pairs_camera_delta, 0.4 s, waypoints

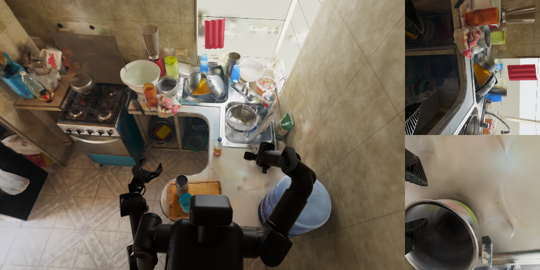R 419 205 1401, 28 32 91, 29 -93 23, 51. L -301 151 1340, 30 -62 73, 95 27 -16, 95. Camera 1383, 2 -54 -84

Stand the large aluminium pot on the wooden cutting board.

R: position x=+12 y=+15 z=+40 rotation rx=+0.0 ry=+0.0 rz=-0.1 grip=-1
